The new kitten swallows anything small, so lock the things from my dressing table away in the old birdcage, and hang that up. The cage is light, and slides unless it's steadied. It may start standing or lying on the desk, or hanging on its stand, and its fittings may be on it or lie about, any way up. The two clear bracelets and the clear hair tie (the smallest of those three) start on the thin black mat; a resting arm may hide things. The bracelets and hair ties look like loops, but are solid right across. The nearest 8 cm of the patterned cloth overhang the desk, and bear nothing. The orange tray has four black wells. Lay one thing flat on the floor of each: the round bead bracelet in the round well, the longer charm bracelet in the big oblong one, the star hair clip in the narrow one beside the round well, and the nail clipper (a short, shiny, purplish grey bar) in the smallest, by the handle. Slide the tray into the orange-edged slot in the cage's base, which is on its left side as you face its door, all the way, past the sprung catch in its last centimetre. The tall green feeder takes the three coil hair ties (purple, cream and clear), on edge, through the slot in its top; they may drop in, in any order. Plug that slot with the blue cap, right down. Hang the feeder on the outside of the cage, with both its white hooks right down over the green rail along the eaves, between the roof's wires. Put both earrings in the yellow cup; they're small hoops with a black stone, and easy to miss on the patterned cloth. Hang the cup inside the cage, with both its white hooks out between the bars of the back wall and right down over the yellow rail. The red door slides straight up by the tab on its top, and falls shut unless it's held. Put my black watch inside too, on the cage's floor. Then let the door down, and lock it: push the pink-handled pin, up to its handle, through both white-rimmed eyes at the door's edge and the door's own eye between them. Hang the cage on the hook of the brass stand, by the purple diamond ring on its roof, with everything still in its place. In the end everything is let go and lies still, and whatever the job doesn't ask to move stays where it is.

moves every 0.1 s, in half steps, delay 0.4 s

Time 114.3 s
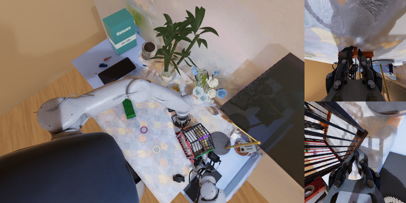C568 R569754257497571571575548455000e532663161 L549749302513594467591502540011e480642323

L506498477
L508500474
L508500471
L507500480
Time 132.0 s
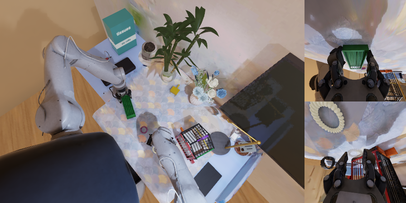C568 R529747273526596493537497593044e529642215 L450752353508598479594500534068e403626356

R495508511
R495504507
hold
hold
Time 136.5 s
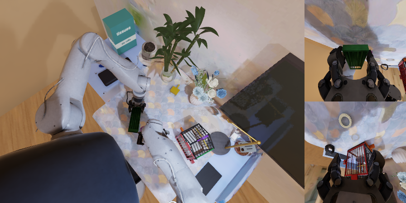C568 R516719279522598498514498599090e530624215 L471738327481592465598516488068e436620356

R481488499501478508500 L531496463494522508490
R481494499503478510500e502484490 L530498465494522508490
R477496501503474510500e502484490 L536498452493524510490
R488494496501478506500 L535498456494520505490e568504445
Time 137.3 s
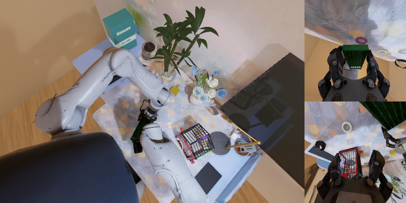C568 R507713280508599509477494597090e532618209 L487736306459584463586522454068e468622339

R472506502502466511500e495488504 L498504506e511492484
R468504504504466512500e486474512 L498502503e514488480
R471504504501464508500 L497500508
R472504505500464510500 L498500506
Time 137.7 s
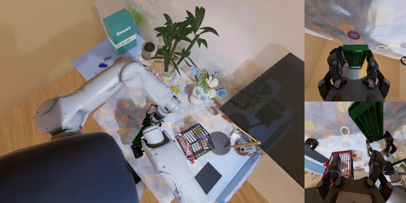C568 R501713281498599511456489589090e532615208 L491735301453581466580524445068e476623331

R471504507500468510500
R477504506501476506500e470468528 Le513490482
R478502507501480506500e472470527 Le515490479
R492502501499486502500 L499500504
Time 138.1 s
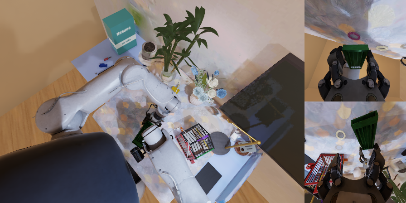C568 R493714282484598512434481573090e530611211 L491735302453581466580524445068e478621329

R493502503499490502500
R489502502499490502500
R486502502499488502500
R487502501500488503500 Le510492482
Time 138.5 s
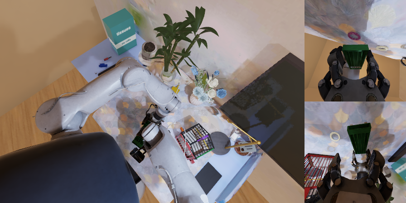C568 R488714284478597510426477563090e526608214 L491735302452581466580524445068e479621327

R489500502500490503500 Le510492482
R492500501499492502500
R496502499
Re504508498
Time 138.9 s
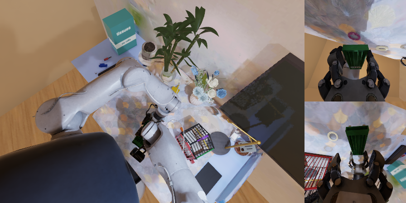C568 R485714285475596509421475556090e525608216 L491735301453581465581523446068e479620326

Re505508496
hold
hold
hold
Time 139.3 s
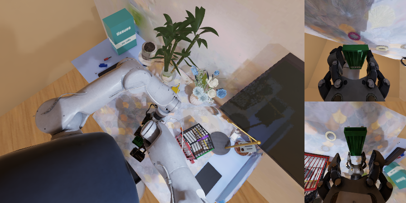C568 R485714285474596508420474554090e524608217 L491735302452581466580524446068e480620325

hold
hold
hold
R493522503
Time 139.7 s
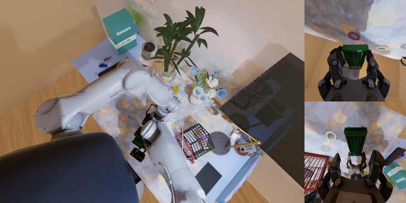C568 R484714285474596508420474554090e525609217 L491735302453581466580524446068e480620325

R487540505499502502500
R489532502
R490528500
R492530504e508536503
R492530501e509538501
R490516503
R495512504
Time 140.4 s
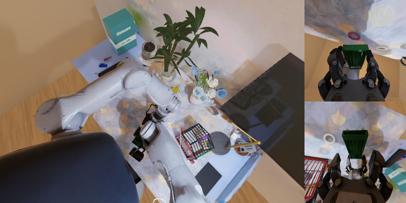C568 R483719285474596507420474554090e525613219 L491735302453581466580524446068e480620325

R498512503
R496514502
R498514503
R496516502e506522499
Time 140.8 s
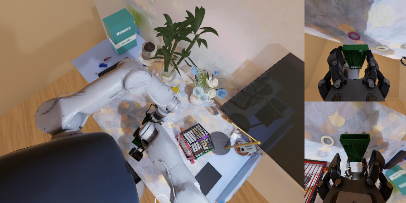C568 R481724286473596507420474554090e526619220 L491735302453581466580524446068e480620325

R496516502e506524499
R495510504
R500502503502500501462
R500500503502500501462
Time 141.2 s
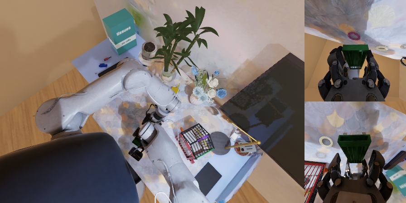C568 R481727286474596507420475554090e526621220 L491735302453581466580524446068e480620325

R502500501500500500474
R502500501500500500485
R502500501500500500485
R502500501500500500485
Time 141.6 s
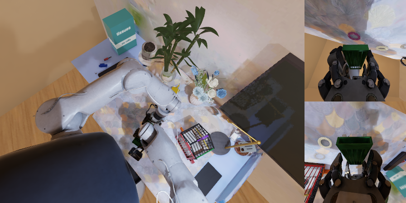C568 R480728286473596507420474554068e526623220 L491735302453581466580524446068e480620325

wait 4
L500500500500500500524
L500500500500500500524
L500500500500500500518
hold
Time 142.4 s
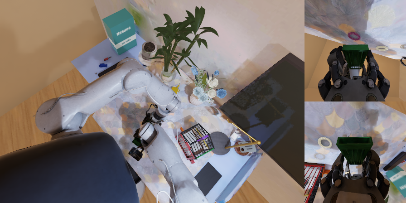C568 R480728286473596507420474554068e526623220 L491735302453581466580524446068e480620325

hold
hold
hold
hold
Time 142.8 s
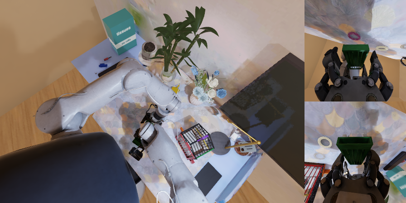C568 R481728286473596507420474554068e526623219 L491735302453581466580524446091e480620325

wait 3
R500494483499510509490
R502488465497518518490
R513482458497524525490 L515476510
R517478458497528525490 L528452522
R517486473499520516490 L527462524
R517484473499518519490 L510484514505508489481
R521478463497524525490 L499496509504516481481
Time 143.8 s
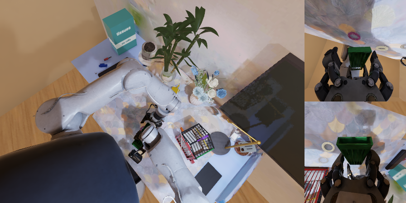C568 R481727281466594508427468560068e530624215 L491735302452581465580524445091e480619325

R533474457496530527490 L488508499503522475489
R535474456496532527490 L479524492504522473500
R539472459496532527490 L469530485502522477500
R540472460496530527490 L469532488500524476500
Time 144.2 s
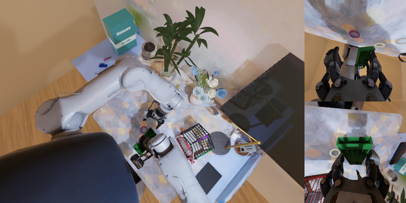C568 R484723275454588512442460571068e536625202 L495729305455584469579521442079e479614325

R544472462497530525490 L474528489502522477500
R548472463497532525490 L472524490502518480500
R550472464497532525490 L483514496501508488500
R551474465497532525490 L490504500
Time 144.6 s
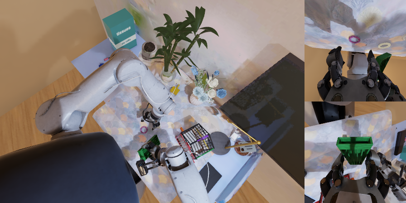C568 R491717266440577522469453583068e541626184 L490736304470593478569505428073e476609328

R554474465497530525490
R557476464497532525490
R560478466497532525490e486518429
R559478465497532525490e483520434
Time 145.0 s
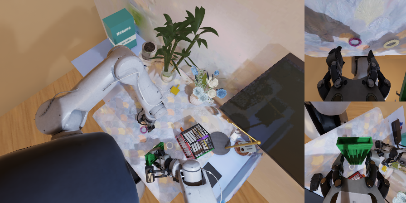C568 R500711258433566533496452588068e541627168 L487739303477595481564500423073e475608330

R558478470497532525490
R559480468497532525490
R562484468498532523490
R561486465497532525490
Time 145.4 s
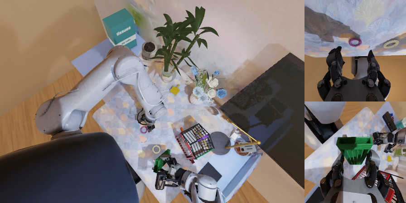C568 R512707251430555546523456587068e538629156 L487739303477595481564500423073e474608330

R561488465497532525490
R561492465498532523490
R538498478500520514490
R531500480499516512490
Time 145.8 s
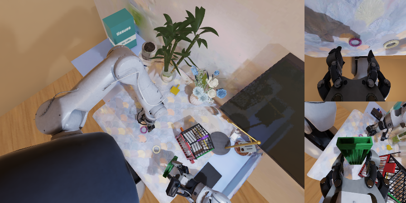C568 R523703245433543560548464580068e535631147 L487739303477595481564500423073e474608330

R533496481500518514490
R538500478500518514490
R526500484499512512490
R521500488499510509490
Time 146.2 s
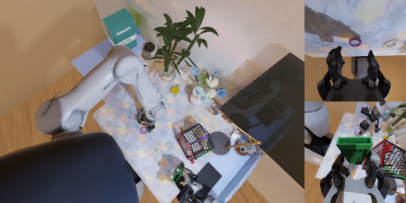C568 R532702240438537569563471572068e533632142 L487739303477595481564500423073e474608330

R520500489500510507490
R518502488501510506490
R514500490501508506490
R513500492501508506490e502490504
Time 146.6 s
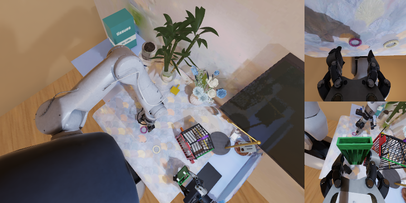C568 R538702237442532575572477565068e532633140 L487739303477595481564500423073e474608330

R513500492501508506490e504488505
R513500492499504504490
R511498495
R506498499
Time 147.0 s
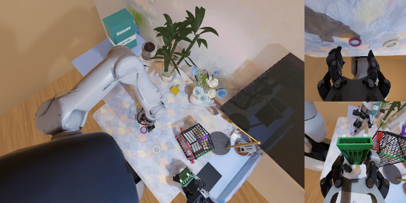C568 R541702235446529579577480560068e531633139 L487739303477595481564500423073e474608330

hold
hold
hold
L497516498
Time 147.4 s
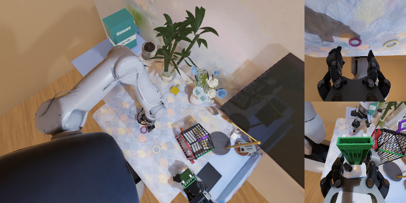C568 R543703234447528580579482559068e532632140 L487739303477595481564500423073e474609330

L492534494
L487540491
L490534490
L493528493
L497516493
L497512493
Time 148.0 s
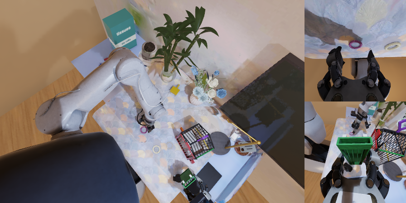C568 R543702234447528580579482559068e532632140 L486743302478596481564500424073e475611330

L499514494
L497514493
L497514493
L499514494
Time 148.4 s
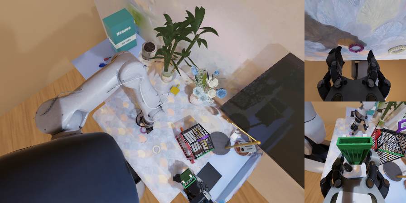C568 R543702234447528580579482559068e532632140 L484748302477596481564500424073e477616329

L497514493
L499508494500502500461
L501504496499502502461
L502502497500500500474e495506507
